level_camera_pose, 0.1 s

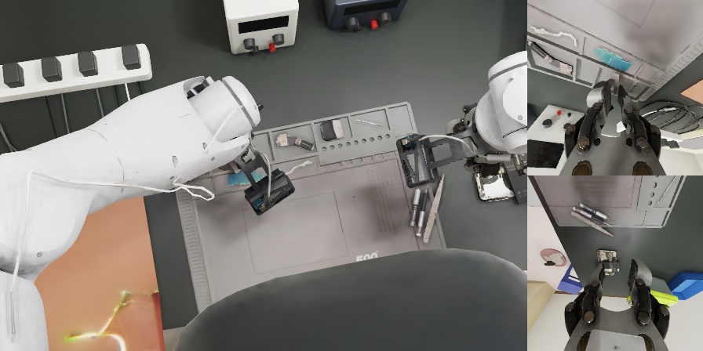R 298 943 202, 1 100 -1, -22 1 98, 44. L -59 1038 214, 2 100 2, -81 3 -58, 6. Camera 1078, 0 99 17, 100 0 0
R575736301501600499478501598044 L485760303502600502419503442006

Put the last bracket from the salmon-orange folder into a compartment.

R575736301501600499478501598045 L486761305501600502418502442000
